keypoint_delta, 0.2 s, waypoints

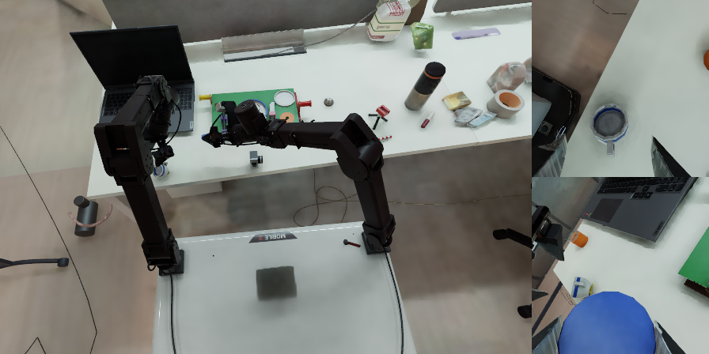R -177 763 540, -83 49 26, 54 63 56, 70. L -369 786 485, -39 86 -33, -56 6 83, 68. Camera 886, -1 89 46, 100 2 0

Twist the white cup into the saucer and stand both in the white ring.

R511488499518515526471468476 L505511499492496496512503499
